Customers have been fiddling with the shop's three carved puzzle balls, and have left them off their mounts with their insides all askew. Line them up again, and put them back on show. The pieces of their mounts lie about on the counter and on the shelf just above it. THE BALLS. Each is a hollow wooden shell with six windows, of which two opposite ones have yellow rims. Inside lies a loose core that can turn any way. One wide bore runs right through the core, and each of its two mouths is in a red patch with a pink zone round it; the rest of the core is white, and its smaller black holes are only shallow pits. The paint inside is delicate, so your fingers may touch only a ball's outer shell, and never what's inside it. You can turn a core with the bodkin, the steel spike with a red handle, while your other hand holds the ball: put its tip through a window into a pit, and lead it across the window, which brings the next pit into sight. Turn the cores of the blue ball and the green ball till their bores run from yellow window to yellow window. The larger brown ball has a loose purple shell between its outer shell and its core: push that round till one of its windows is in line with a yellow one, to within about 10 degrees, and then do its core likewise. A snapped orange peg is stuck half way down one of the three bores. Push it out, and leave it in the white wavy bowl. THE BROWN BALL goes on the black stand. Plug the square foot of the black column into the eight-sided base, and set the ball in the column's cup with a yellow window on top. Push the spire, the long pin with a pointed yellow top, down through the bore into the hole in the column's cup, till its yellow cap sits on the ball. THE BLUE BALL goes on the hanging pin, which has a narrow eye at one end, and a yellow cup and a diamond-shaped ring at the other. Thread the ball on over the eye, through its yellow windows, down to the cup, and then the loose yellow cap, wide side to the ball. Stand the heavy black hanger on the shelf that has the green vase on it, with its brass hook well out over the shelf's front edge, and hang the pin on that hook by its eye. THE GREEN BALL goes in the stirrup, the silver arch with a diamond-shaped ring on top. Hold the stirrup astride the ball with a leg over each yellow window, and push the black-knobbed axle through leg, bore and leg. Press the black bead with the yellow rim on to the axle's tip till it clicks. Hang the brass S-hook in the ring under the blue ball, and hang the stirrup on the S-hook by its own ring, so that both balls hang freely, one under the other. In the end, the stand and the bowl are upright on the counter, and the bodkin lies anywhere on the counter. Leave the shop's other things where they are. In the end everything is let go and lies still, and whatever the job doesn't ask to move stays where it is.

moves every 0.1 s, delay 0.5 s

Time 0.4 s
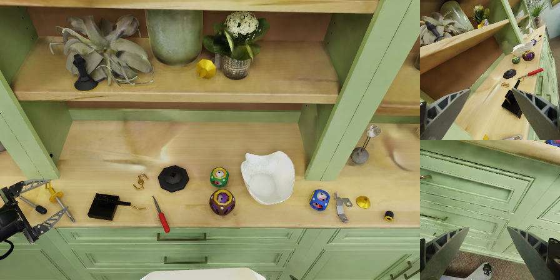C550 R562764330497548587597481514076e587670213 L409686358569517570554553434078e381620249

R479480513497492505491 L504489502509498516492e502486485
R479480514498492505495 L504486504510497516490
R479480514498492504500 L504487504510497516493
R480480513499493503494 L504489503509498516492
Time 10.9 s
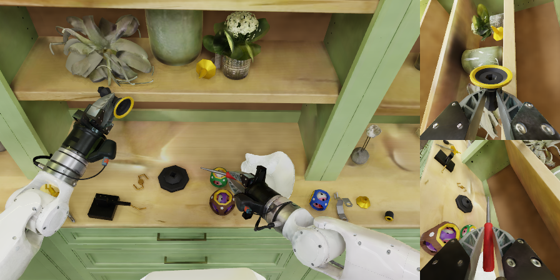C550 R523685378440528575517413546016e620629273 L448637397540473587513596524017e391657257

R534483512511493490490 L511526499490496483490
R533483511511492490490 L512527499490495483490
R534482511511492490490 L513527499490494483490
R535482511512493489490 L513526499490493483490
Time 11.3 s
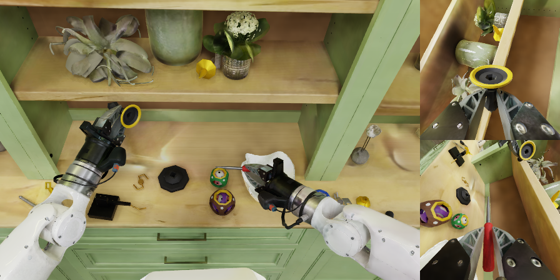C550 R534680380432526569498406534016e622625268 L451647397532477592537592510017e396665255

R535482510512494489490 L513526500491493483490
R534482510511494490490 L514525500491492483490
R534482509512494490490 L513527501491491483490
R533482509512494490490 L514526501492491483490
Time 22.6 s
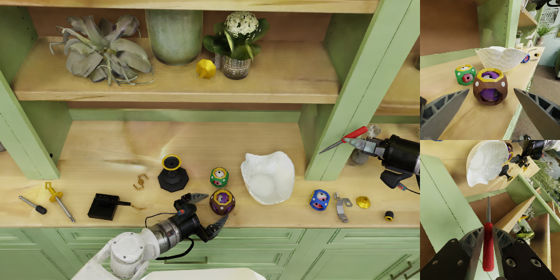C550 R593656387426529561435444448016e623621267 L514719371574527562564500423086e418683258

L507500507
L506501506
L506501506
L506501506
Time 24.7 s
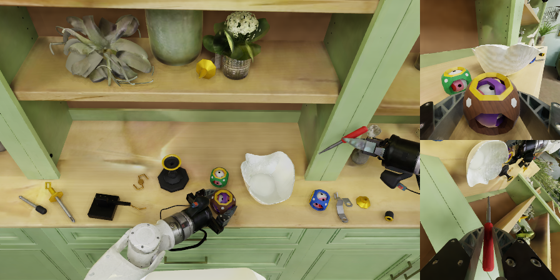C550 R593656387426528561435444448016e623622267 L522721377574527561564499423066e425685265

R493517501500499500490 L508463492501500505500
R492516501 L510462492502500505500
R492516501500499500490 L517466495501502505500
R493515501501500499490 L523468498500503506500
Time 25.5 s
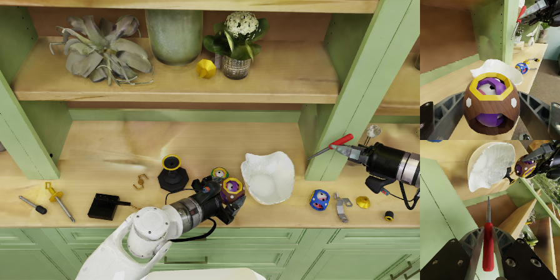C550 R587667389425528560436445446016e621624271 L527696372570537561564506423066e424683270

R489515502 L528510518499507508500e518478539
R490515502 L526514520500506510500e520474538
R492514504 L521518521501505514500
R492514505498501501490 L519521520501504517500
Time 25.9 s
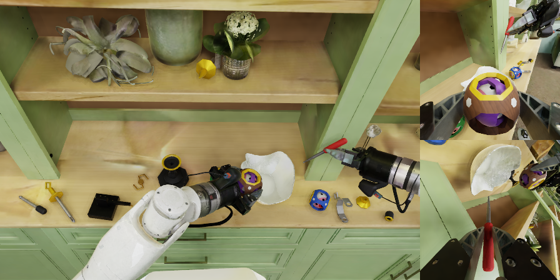C550 R585672390426528561435447445016e621625272 L539690376572544553555509417066e431679283

R494514506498502501490 L515523520501502518500
R494514505497502501490 L514524519501501518500
R493513503 L511524516501501516500
R493511500 L509521513501501512500
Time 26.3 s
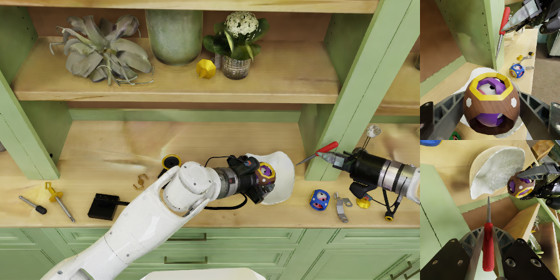C550 R581677392425528560436447445016e620627274 L549697383569555546546515413066e440670298

R493509499 L506518510501501510500
R494506498 L504510505501501506500
R493505498 L504507503
R494505498 L502510503
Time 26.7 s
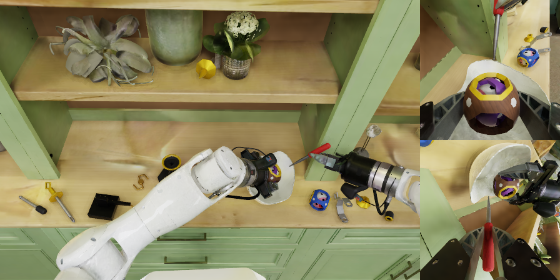C550 R578682394426529561435444448016e619628276 L554707391555570545539526412066e451660307

R493505498 L501512503
R494505499 L501510502
R494504499 L501508501
R495504498 L501507501e502497502
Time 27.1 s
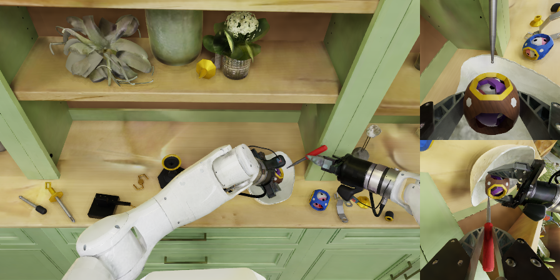C550 R578684394427529562434445449016e619629277 L556712394549575545536530411066e459656310

R495504498 L501508501e502496502
R495504498 L500507502
R495503498 L500505502
R496502498 L501502501
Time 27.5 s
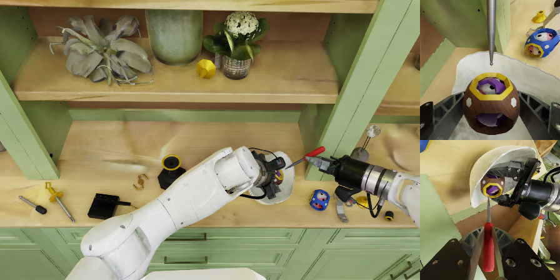C550 R576685394427529562435444449016e619629277 L556716395549575545536530412066e461656310

R497502499
R497502499
R498502499
R499501499
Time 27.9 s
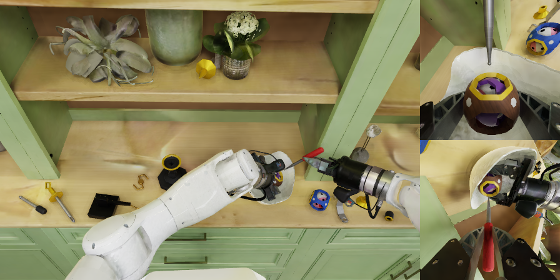C550 R576686394427529562435444449016e619630277 L557718395549575545536530412066e461655310

hold
hold
hold
hold
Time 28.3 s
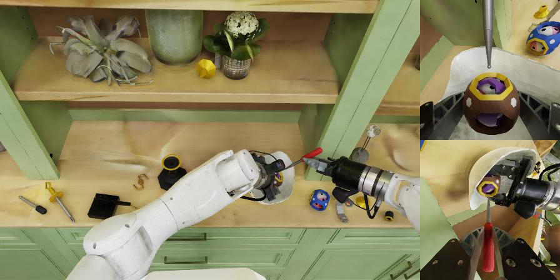C550 R575687394427529561435444449016e619630277 L557718395549575545536530412066e462655310

R494503501
R487507503
R487508502
R492506500
R497505499
R498505500
R499504499
R502504499
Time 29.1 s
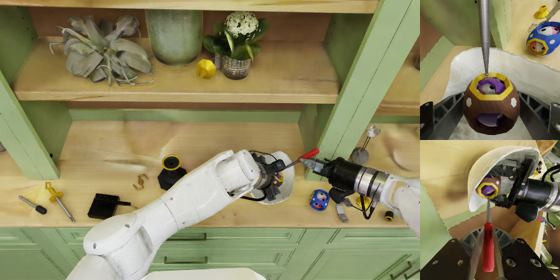C550 R571689395426529561435444448016e618630278 L557718395549575545536530412066e462655310

R506504499
R508504500
R507504500
R507505500
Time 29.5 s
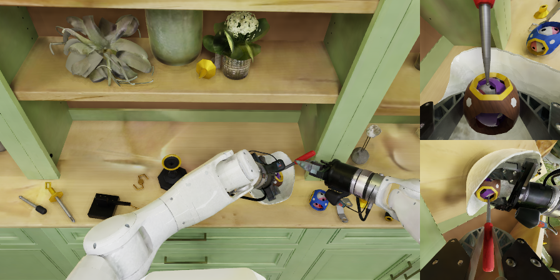C550 R570690394426529561435444448016e618631278 L557718395549575545536530412066e462655310

R506506499
R506507499
R506508499
R506508499
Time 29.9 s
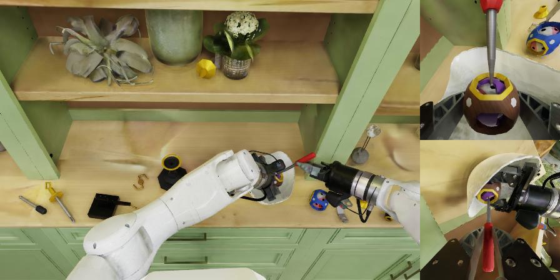C550 R572691393426529561436444448016e618631279 L557718395549575545536530412066e462655310

R505507500
R505506500
R505501501
R505499501
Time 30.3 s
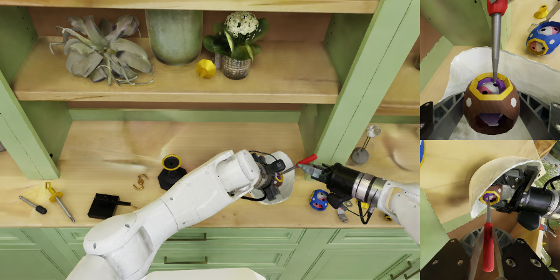C550 R573693393426528561436444448016e618632279 L557719395549575545536530412066e462655310

R498492501
R491485502
R490486501
R495492501
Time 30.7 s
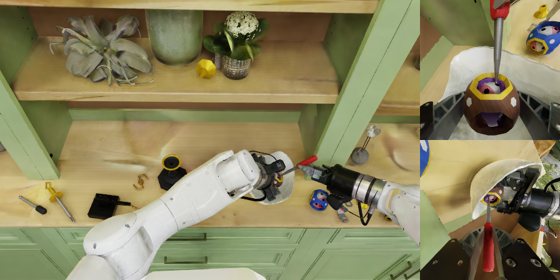C550 R573694393426528561436444448016e618632279 L557719395549575545536530412066e462655310

R500498501
hold
hold
hold
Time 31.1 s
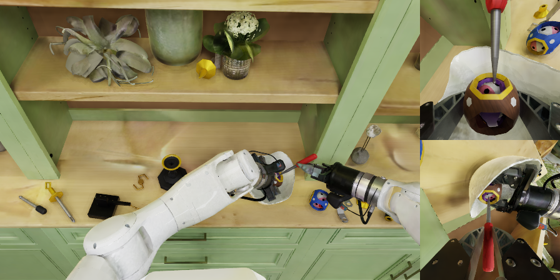C550 R571690393426529561435444449016e618631278 L557719395549575545536530412066e462655310

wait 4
R504503503
R508506506
R507507505
R503508502
R502507500
R504508500
R506508500
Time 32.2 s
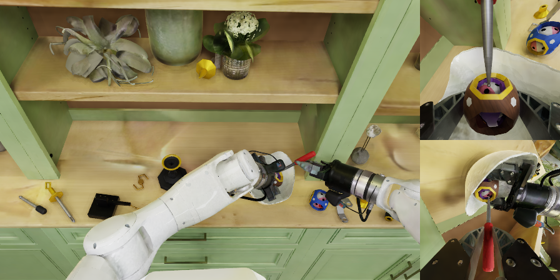C550 R571690394426528561436444448016e618631278 L557718395549575545536530412066e462655310

R506508499
R506507500
R505507500
R503505500
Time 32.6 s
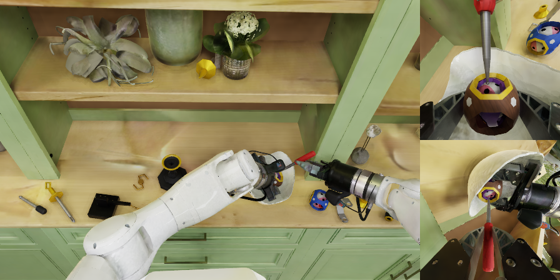C550 R572692395426529561435444448016e617632280 L557718395549575545536530412066e462655310

R503504500
R503500500
R504498500
R497491501
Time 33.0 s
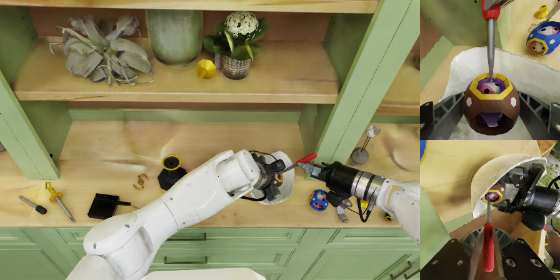C550 R573694395426529561435444448016e617633281 L557718395549575545536530412066e462655310

R489484502
R489487500
R496494500
hold
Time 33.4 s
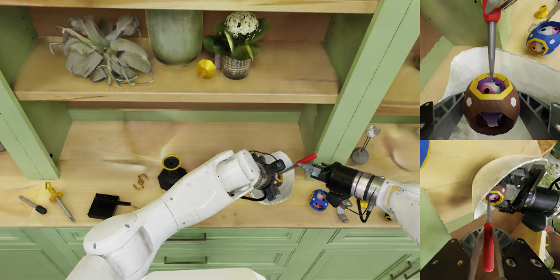C550 R574694395426529561435444448016e617633281 L557718395549575545536530412066e462655310

hold
R505504497
R510507494
R509510495
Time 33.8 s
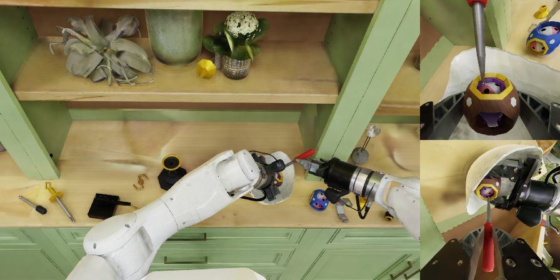C550 R571690395426529561435444448016e618631279 L557718395549575545536530412066e462655310

R503510498
R501508499
R502507499
R505507499
R506507500
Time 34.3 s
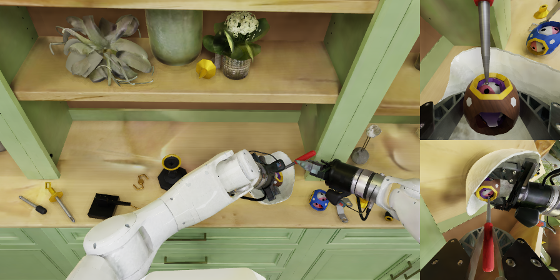C550 R572691394426529561436444448016e618631279 L557718395549575545536530412066e462655310

R505508500
R504508500
R504506500
R503505499
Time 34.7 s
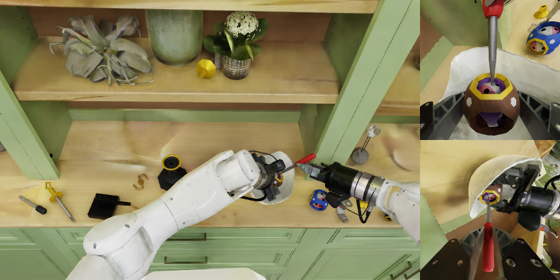C550 R572693394426529561435444448016e617632279 L557718395549575545536530412066e462655310

R504501499
R505498499
R499492501
R489486502
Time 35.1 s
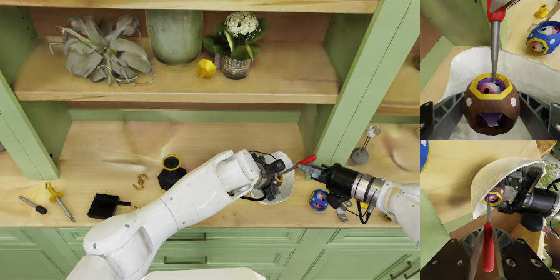C550 R573694394426528561436444448016e617633280 L557719395549575545536530412066e462655310

R489488501
R496494500
hold
hold
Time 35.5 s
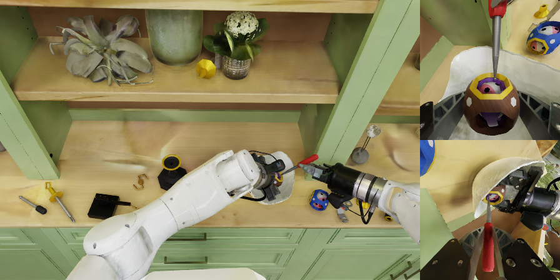C550 R574693394427530561435444449016e617632280 L557719395549575545536530412066e462655310

R502504498
R504508497
R506510498
R507510499
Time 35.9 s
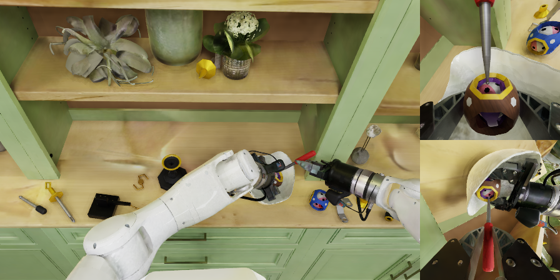C550 R571690394426529561435444448016e618631279 L557719395549575545536530412066e462655310

R506509499
R505509499
R505508500
R505507500
R506506500
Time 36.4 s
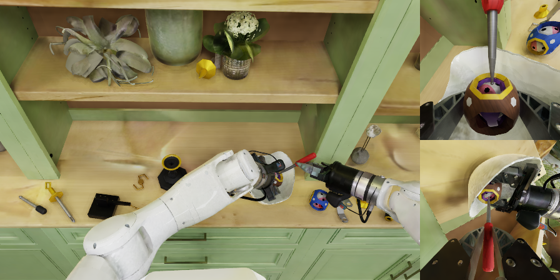C550 R572692394426529561435444448016e618632279 L557719395549575545536530412066e462655310

R506507499
R506506499
R504506499
R502501500
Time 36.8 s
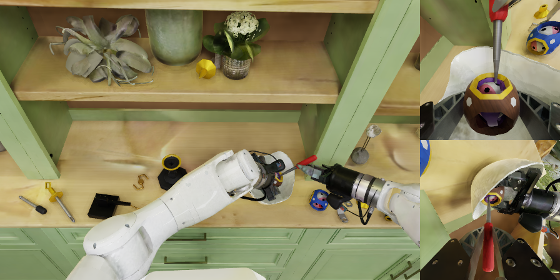C550 R573694393426528561436444448016e617633280 L557719395549575545536530412066e462655310

R500497500
R494489502
R488483503
R490487502
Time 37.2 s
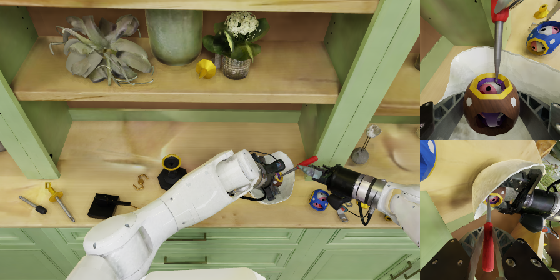C550 R574695393426528561436444448016e617633280 L557718395549575545536530412066e462655310

R496494501
hold
hold
hold
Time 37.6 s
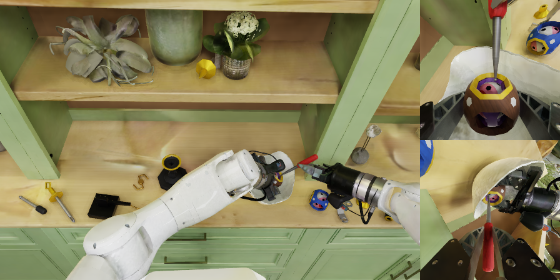C550 R572692394427530561435444449016e618632279 L557718395549575545536530412066e462655310

R499502500
R497503500
R497505500
R496506499
R496506499
R497506499
R499506498
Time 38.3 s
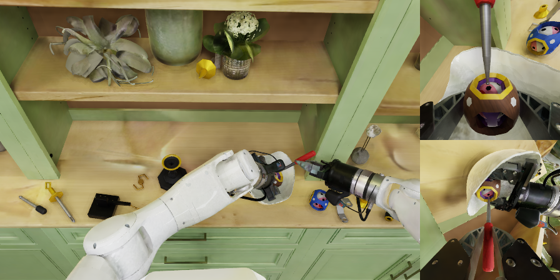C550 R571690394427529561435444449016e618631279 L557718395549575545536530412066e462655310

R502505497
R504505497
R506506499
R506507499
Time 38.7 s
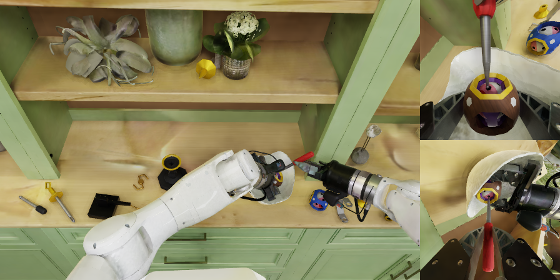C550 R570692394427529561435444448016e618631279 L557718395549575545536530412066e462655310

R505507498
R505508498
R505508498
R505506499
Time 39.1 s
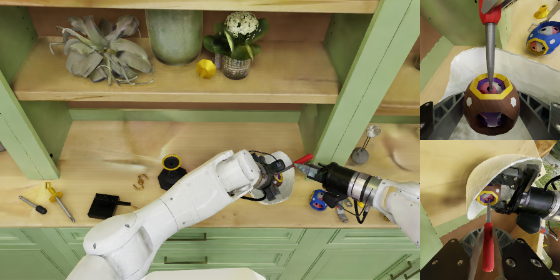C550 R570693393426529561435444448016e617632279 L557718395549575545536530412066e462655310

R504503499
R507500499
R510498499
R502489505
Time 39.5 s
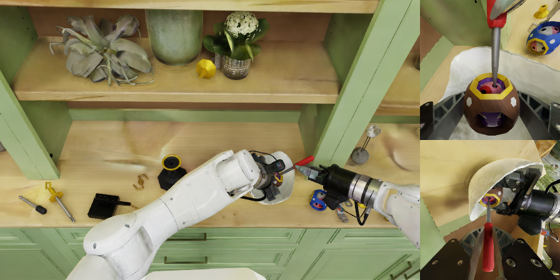C550 R571695393426529561436444448016e617632279 L557718395549575545536530412066e462655310

R492481511
R488484508
R494492502
hold
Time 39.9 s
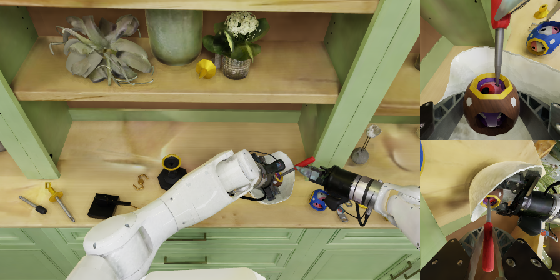C550 R572694392426529561436444448016e617632279 L557718395549575545536530412066e462655310

hold
hold
hold
hold
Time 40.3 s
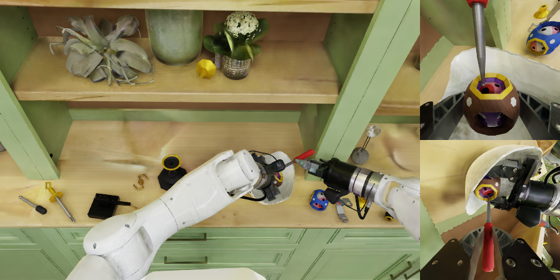C550 R570690395426529561435444449016e618631279 L557718395549575545536530412066e462655310

hold
R498503500
R497506500500499501490
R496508499
R500510500
R503509499
R504507499
R506507499
R505506500
R502508500
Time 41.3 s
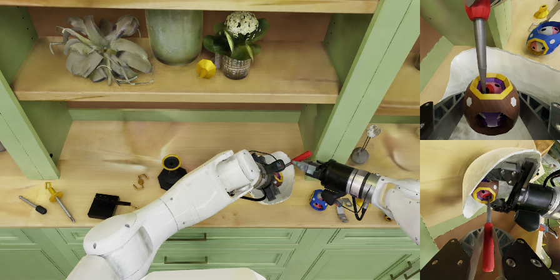C550 R568692394425528560436444447016e617632280 L557718395549575545536530412066e462655310

R499509500
R496511500
R494513500
R492513500
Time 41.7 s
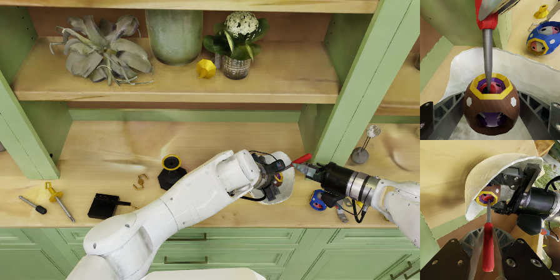C550 R569694394425528560436443447016e617632281 L557718395549575545536530412066e462655310

R491513500
R492511500
R494509500
R503499500
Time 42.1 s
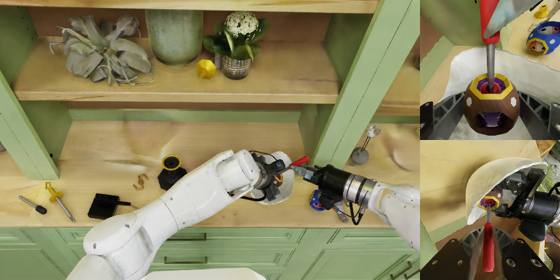C550 R567697394426528561436444448016e616634281 L557718395549575545536530412066e462655310

R510491500
R517483501
R519480501
R520479502
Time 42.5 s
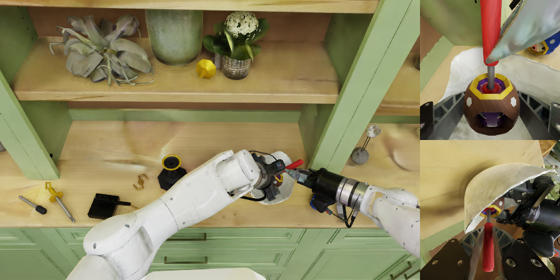C550 R564701394425528560436444448016e616635282 L557718395549575545536530412066e462655310

R521480502
R518483503
R516485503
R510492502
